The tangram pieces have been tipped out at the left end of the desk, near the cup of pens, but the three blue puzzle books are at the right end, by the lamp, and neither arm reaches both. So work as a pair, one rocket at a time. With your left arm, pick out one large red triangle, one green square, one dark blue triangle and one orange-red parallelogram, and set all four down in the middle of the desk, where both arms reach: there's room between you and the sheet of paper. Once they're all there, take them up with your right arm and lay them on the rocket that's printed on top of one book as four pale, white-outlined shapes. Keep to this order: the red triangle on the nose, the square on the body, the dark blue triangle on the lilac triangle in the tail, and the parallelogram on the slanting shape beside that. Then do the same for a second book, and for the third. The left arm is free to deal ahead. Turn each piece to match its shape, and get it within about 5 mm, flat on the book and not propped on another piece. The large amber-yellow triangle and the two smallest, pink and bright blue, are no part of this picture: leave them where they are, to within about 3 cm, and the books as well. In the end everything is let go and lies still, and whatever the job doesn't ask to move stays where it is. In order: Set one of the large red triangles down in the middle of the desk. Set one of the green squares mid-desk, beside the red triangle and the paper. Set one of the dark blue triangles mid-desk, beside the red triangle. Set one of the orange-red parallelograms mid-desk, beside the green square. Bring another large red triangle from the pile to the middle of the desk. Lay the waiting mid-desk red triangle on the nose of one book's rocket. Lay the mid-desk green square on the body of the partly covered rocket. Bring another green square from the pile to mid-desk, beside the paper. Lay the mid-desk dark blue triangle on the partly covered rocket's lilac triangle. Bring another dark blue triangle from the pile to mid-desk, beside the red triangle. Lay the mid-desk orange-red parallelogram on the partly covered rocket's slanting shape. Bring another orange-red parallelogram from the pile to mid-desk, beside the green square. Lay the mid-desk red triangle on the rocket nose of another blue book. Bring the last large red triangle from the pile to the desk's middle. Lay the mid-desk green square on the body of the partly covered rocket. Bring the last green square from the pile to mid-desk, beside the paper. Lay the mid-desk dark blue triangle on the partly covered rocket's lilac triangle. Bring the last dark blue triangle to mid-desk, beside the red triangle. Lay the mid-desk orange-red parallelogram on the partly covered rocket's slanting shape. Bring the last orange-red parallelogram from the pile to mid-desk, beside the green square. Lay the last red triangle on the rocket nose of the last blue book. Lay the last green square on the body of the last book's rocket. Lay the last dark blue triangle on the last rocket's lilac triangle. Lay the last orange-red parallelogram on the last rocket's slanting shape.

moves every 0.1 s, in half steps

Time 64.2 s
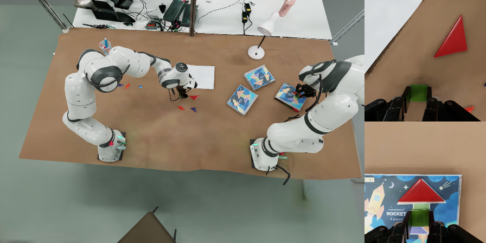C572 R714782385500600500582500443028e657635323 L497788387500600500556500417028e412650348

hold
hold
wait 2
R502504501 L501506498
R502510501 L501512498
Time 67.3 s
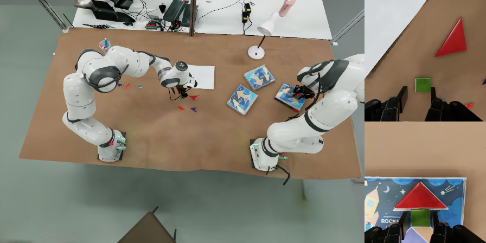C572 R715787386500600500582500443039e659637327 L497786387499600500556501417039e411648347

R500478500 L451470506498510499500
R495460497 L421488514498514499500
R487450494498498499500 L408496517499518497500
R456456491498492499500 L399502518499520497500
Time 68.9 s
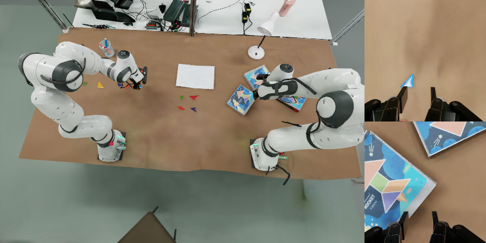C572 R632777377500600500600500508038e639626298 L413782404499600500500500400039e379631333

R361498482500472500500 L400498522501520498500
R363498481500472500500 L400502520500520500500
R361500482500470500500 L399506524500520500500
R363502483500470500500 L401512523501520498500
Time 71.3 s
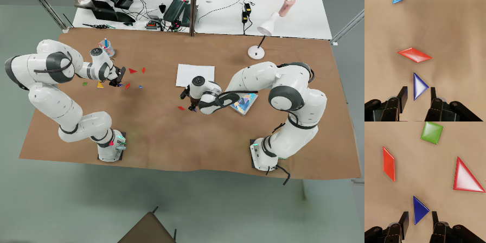C572 R521787363500600500558500581038e603644327 L375787412499600500474500403039e368633337

R501516503 L499516497
R500526500 L499524497
R499528502 L499526497
R498522504 L498520499
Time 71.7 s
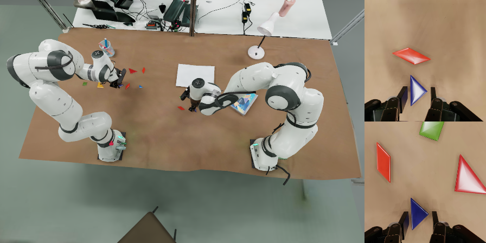C572 R522791364500600500558500582038e601646328 L375791411500600500474500403039e367635340

R497516501 L499516502
R497508501 L499508502
R497506501 L500506500
hold
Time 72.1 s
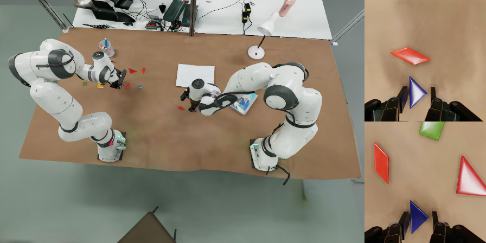C572 R521793364500600500558500582038e600647329 L375793412500600500474500403039e366636342

R500504500
R500502500500500500461 L502500501500500500461
R500502500499500502461 L500500500500500500461
R498502499499500502464 L500500500500500500464
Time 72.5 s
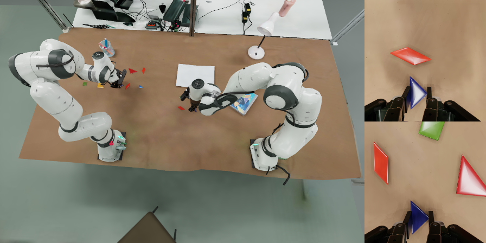C572 R521793364500600500558500582027e600647329 L375793412499600500474500403028e366636343

R498502499500500500472 L500500500500500500472
R501502498498500499473 L500500500500500500472
R501502498498500499473 L500500500500500500472
hold
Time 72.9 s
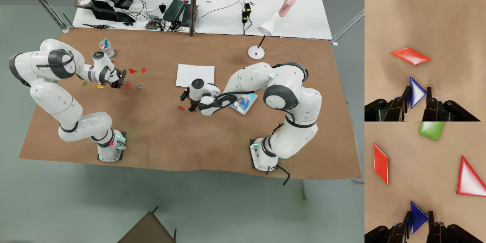C572 R521793364500600500558500582027e600647329 L375793412499600500474500403027e366636342

hold
hold
R501490498 L500490500
R501480498 L500478500
R504456500 L503460497
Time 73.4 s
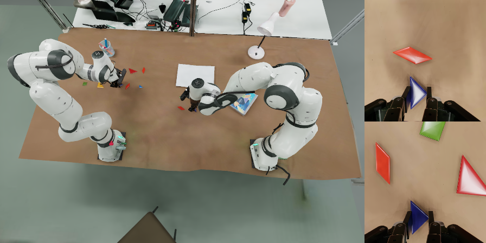C572 R521791364500600500558500582027e602646328 L375791412499600500474500403027e367635340

R510438502 L508450493
R540434503 L532454484
R566442504 L551464480498496499490
R604460508 L582482470498494499490
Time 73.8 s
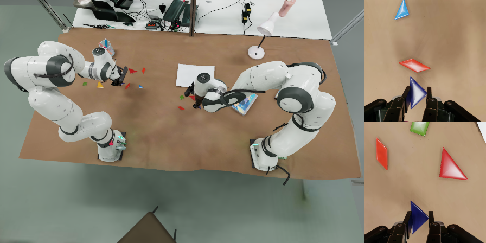C572 R531779365501600500558500582027e610638321 L383783409499600500476500403027e372631332

R619472509 L595492467500492500490
R632488510 L605498463500492500490
R632494510 L604498464501492498490
R632498510 L604498464500490500490
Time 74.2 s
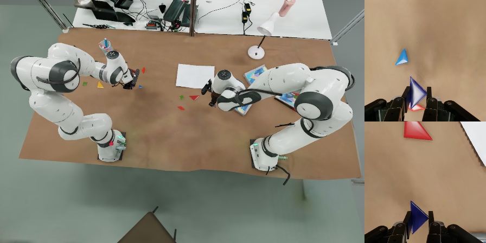C572 R558777367501600499558500582027e621631312 L404782402500600500481500402027e378630329

R634496511 L605498463500490500490
R633496513 L605498463500492500490
R633494513 L603498464500492500490
R633496513 L604500466499492502490
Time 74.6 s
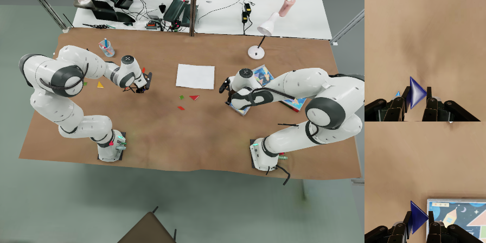C572 R587777370501600499558500582027e629627302 L427782394500600500488500401027e383630329

R633496513 L604500464499492502490
R633496513 L605500467500492500490
R633496513 L604500466500492500490
R633496513 L604500466499492502490
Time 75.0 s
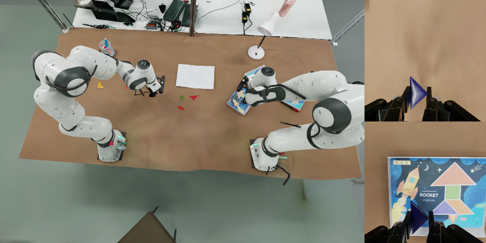C572 R615777372500600499558501582027e635626297 L449782387500600500493500400027e388632333

R633498513 L605500467499492502490
R634498515 L605500467499492502490
R634496515 L604502466499492502490
R635496514 L604500466499492502490
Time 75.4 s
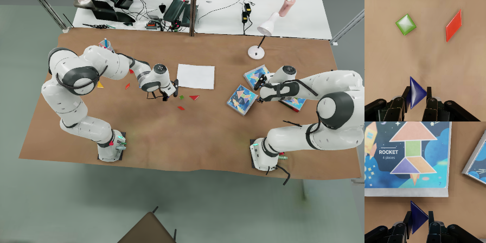C572 R643777375500600500558500582027e641626296 L472782379500600499499499400027e396636338

R633498513 L605500469502490501490
R634500515 L603502468502490501490
R633498517 L605502469501492503490
R634502515 L605506469499492502490
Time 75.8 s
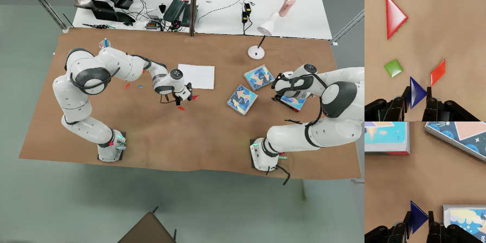C572 R671777378500600500558500582027e646627302 L494782371500600500506500400027e406642342

R633506513 L606510470499492502490
R629514516 L603518468500492500490
R627516517 L600520469501494503490
R601516516 L582518476501494503490
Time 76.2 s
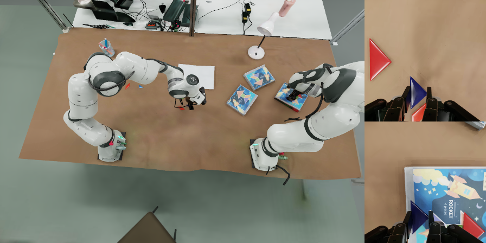C572 R698780380500600499558500582027e652630312 L515786364500600499511499401027e418652344

R578514512 L565518484
R541510508 L536514494
R522506504 L516510499500498500490
R504500502 L503502499
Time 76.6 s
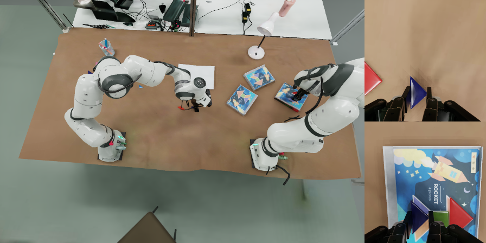C572 R706783381500600499558501582027e655632318 L522789363500600499513499401027e424657345

R500498504
R499498502
R501498503
R501498503
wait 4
R498504499 L501506498
R496508498 L500512500
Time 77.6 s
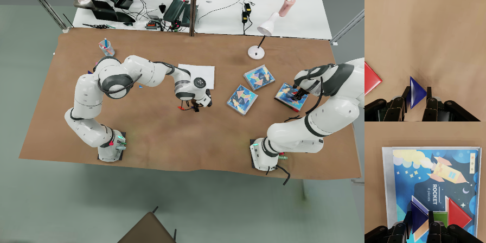C572 R706783381500600500558500582027e655632318 L522789362499600500513500401027e424657345

R496514498 L501518498
R498516499 L502520501
R500512500 L504514502
R500508500 L504510502
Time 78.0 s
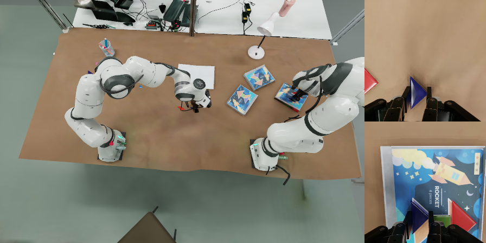C572 R706785381500600500558500582027e656633320 L522792362499600499513499401027e425658345

R499504502 L504506502
R500504500 L504506502
L504504502502500501514
R500502500 L504502502502500501511
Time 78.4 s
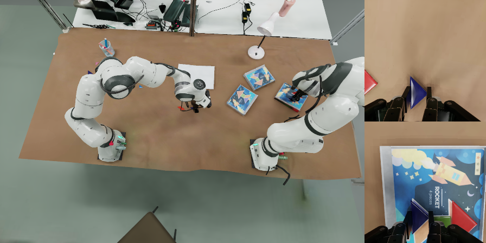C572 R706786381500600500558500582027e656633321 L522792362499600500513500401031e425659345

L504502502500500500511
L503502503501500498505
hold
hold
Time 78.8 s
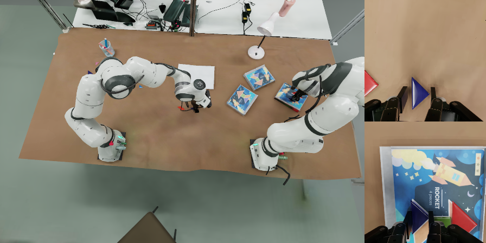C572 R706786381500600500558500582027e656633321 L522793363500600500513500401039e425659345

hold
hold
hold
R500500500500502500514 L500490500
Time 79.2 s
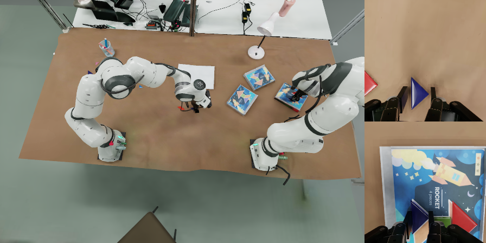C572 R706786381500600500558500582027e656633321 L522793363500600500513500401039e425659345

R500500500500502500511 L500478500
R500500500500500500511 L494462499
R500500500500500500506 L489454499
R500490500 L470460508497496501492
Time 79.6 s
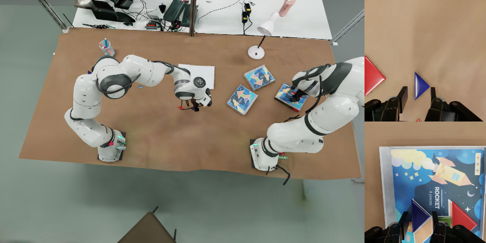C572 R706786381500600500558500581038e656633321 L522786363500600501514501401039e423655344

R500480500 L454468514497492501492
R495462497 L426486523498490499494
R488454497 L413496526498488499500
R457460493500500500492 L403502528498488499500
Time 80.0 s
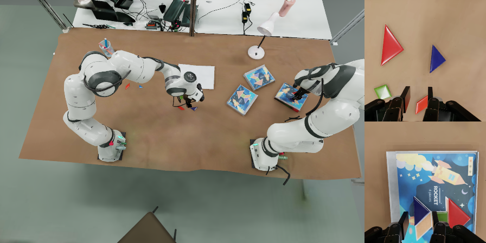C572 R704779381500600500558500581038e654631314 L506782369499600500522500403031e413647342

R432472491500500500492 L406500532499488497500
R393488488500502500493 L407496530501486498500
R375494489 L405498529500486500500
R360500488 L406498532498486499500
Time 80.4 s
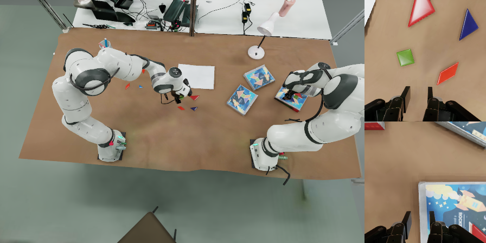C572 R685776380499600500558500581030e649627306 L488782375499600500531501405030e405641340

R358498488 L406500532499486497500
R361498487 L404500533499486497500
R361498487500502500500 L405498529500488500500
R360498488 L406498532500488500500
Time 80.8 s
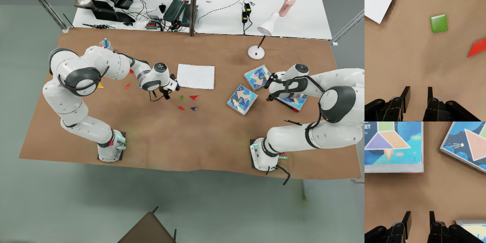C572 R652777377500600500559500581030e642626298 L465782383499600500542500409030e395635336

R360498488500504500500 L407498534501486498500
R360498488 L406500532499486497500
R359498486 L406498532499486497500
R358498488 L406498532500486500500
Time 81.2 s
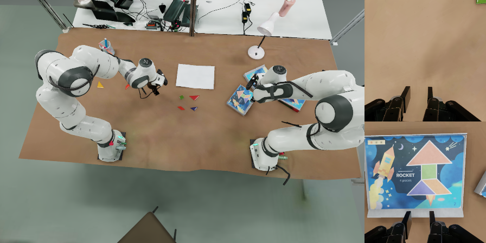C572 R622776375500600500560500580030e637626296 L445782391499600499552500415030e389632332

R360498488 L408500532501488498500
R360502488498504499500 L408500532501488498500
R359502490 L407498534501486498500
R359500490 L405498533500486500500
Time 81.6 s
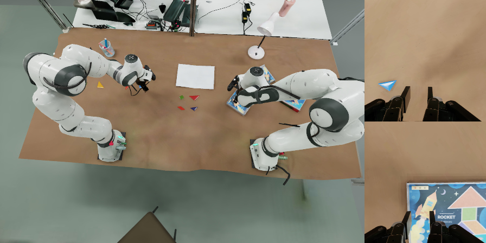C572 R596776372500600500561500580030e632626300 L428782397499600500560500420030e384631331

R363500492 L408498532500486500500
R364500490500504500500 L405502533498486499500
R364500490 L407506534501488498500
R364500490 L410510533501488498500
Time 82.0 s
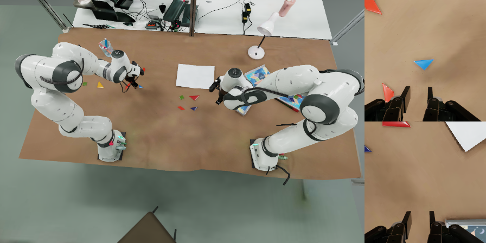C572 R563776370499600500562501579030e623630310 L405783405499600500569500428030e379631331

R363500492 L414514533501486498500
R360504493 L429516529500490500500
R362504494499502497500 L444514525500494500500
R362512494 L472512513
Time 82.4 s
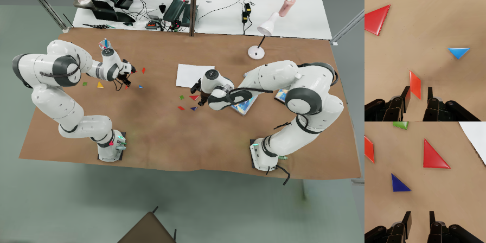C572 R533777367499600499562501578030e612637321 L391786410500600499574500433030e375632335

R362518494502504496500 L485508509500498500500
R364526495 L498504504
R367528496 L498502504
R394524500 L499500502
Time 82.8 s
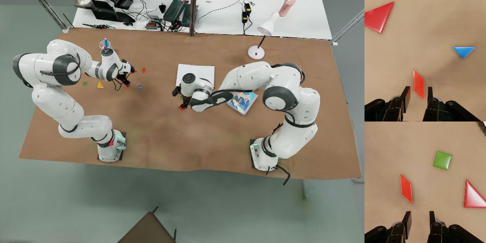C572 R505783365499600500563501578030e598649329 L390786410499600499574500433030e375632336

R418524502
R456516504
R479510503
R498502504
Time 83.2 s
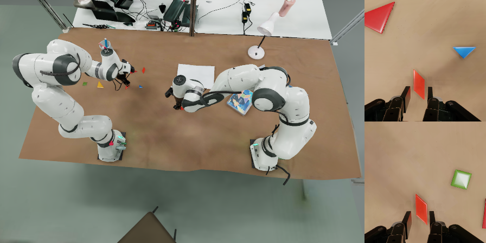C572 R496786365500600500563500577030e591656331 L390786411499600499574500433030e375632337

hold
hold
hold
R499508502 L501510503
R499518502 L501518503
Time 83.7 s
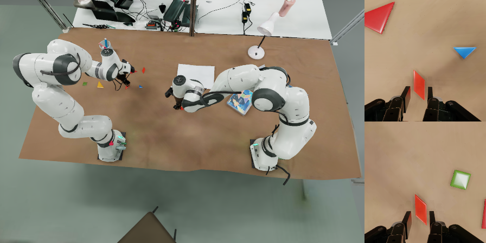C572 R496786365500600500563500577030e591656331 L390787411499600499574500433030e375633337

R499526502 L500526504
R497528503 L498526504
R497520501 L499520502
R497516501 L502516501
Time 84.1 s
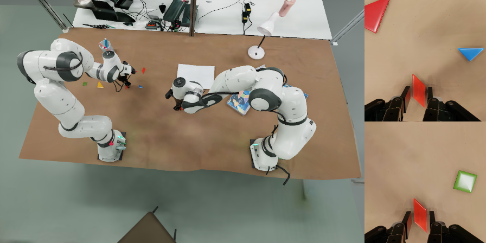C572 R496792365501600500563500577030e589659332 L390792411500600499574500433030e374635342

R499510502 L502508501
R499506502 L499504502
hold
L500502500
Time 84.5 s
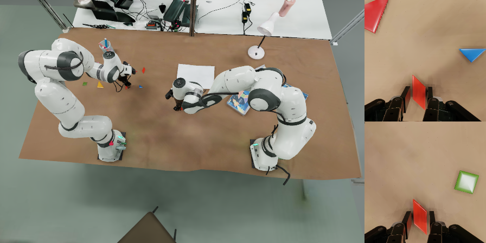C572 R496793365500600500563500577030e588660332 L390793411499600499574500433030e374636343

R499502502499500502469 L500502500500498500469
R499502502499500502469 L500502500500498500469
R500502500500498500472 L500500500500500500473
R501500498500498500480 L500502500500500500481
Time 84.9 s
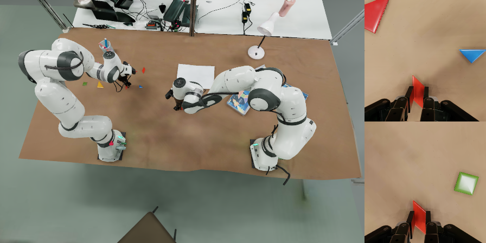C572 R496793365500600500563500578019e588660332 L390793411499600499575500434019e374636343

R501500498500500500480 L500500500500500500481
R501500498500500500480 L500500500500500500481
hold
R501490498 L500490500
R500478500 L500480500
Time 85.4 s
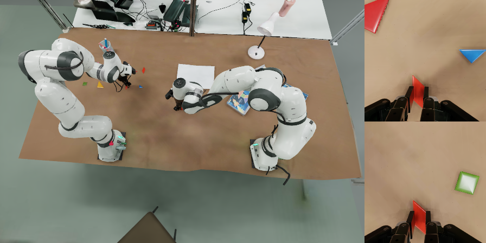C572 R496792365500600500563500578019e589659332 L390793412499600500575500434019e375635342

R506456501 L503460497
R513442501 L508448493
R541440501498504499490 L527452484500504500490
R565444501498508499490 L543462478498508499490
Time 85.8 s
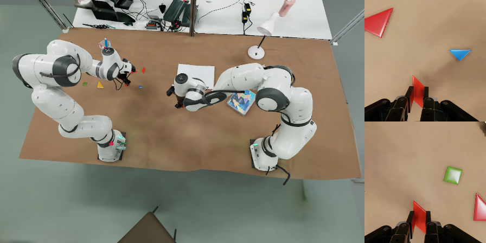C572 R501781366501600500565499576019e595652329 L394784410499600500573501432019e376632334

R602462503499510502490 L568482467499510497490
R622476503499510502490 L581490462501512498490
R635492503499512502490 L591498456500512500490
R632496506499512502490 L592498459500512500490
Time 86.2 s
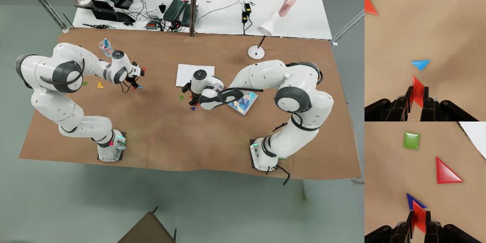C572 R527777367501600500571500570019e609639322 L411783402500600499567500425019e380630330

R633496504501512503490 L588496461500514500490
R634498505502512501490 L586496461500514500490
R634496505502512501490 L588496457500514500490
R632496506499512502490 L589498460500514500490
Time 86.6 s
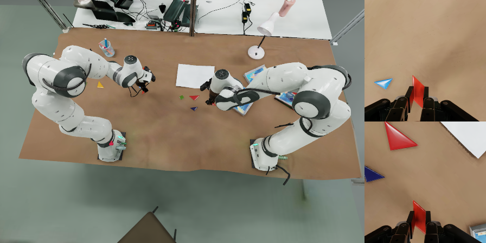C572 R555777368501600500578499563019e620631313 L430782394500600500558499418019e385630329

R633496508499512502490 L590498462499512502490
R633498508501512503490 L590500462499512502490
R632498506502512501490 L590498462502514501490
R632498506502512501490 L588498461500514500490
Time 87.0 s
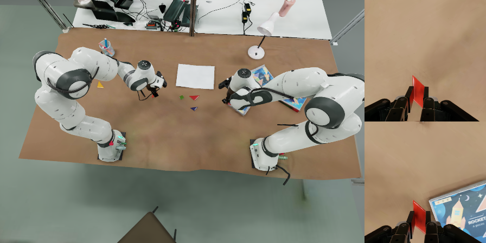C572 R580777370500600500583500556019e628627304 L447782386500600500550500413019e389631330

R633496508500512500490 L588500461500514500490
R632498510501512503490 L589498464499514502490
R633498508501512503490 L589498464501512503490
R633498508502512501490 L590498462499512502490
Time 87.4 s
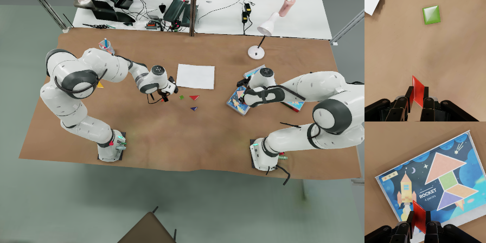C572 R612777371500600500588500547019e635626296 L468782377500600500539500408019e396635334

R633496508500512500490 L592504463500514500490
R636496512500510500490 L590510462500514500490
R636498510500510500490 L587514465500512500490
R636498510500512500490 L587516465500512500490
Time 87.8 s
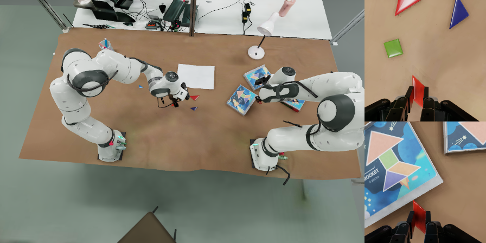C572 R641777373500600500592500538019e640625294 L487785368500600499529499404019e404640338

R635498509500512500490 L569516475502510501490
R636498512500512500490 L556518479501508503490
R636500512500512500490 L531512490
R636500512500510500490 L516506499
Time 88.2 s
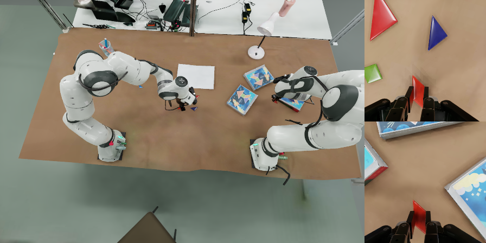C572 R669777374499600500596500529019e645626298 L497788364499600499524499403019e411645341

R636504510498510499490
R636506510498512499490
R631512512500512500490
R628516513500512500490
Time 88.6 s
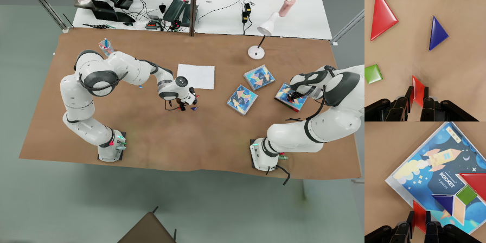C572 R698778376500600500598500520019e652628308 L497789364499600499525500403019e411645342

R605518511500508500490
R583516512500506500490
R541510508
R522506504
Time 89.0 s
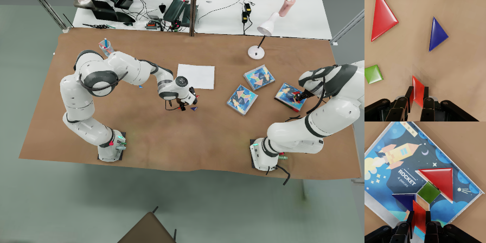C572 R712781377500600500599500516019e657632317 L497788364499600500525500403019e411645342

R505502503
R503500503
R503498503
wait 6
R500506500 L500506500
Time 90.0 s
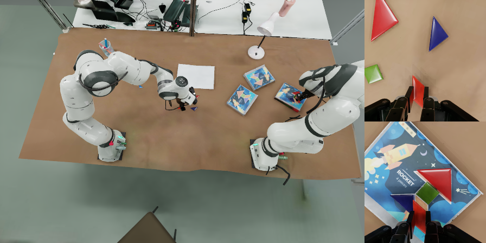C572 R713782377500600500599500516019e657632317 L497788364499600500525500403019e411645342

R500512500 L500512500
R502516501 L500518500
R501516503 L504520502
R501512503 L504516502
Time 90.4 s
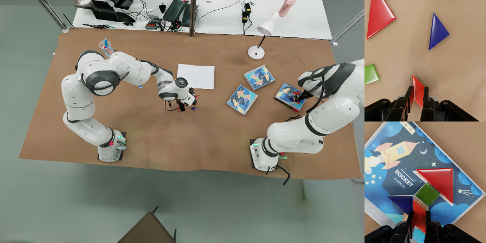C572 R713785377500600500599500516019e658633320 L497791364499600499525500403019e412646343

R501510503 L504512502
R502506501 L504508502
L504506502
L504504502501502498514
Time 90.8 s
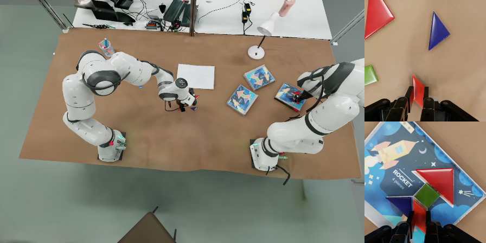C572 R713786377500600500599500516019e658634321 L497792364499600500524500403019e413647343

L504502502501502498512
L502502501500502500512
hold
hold
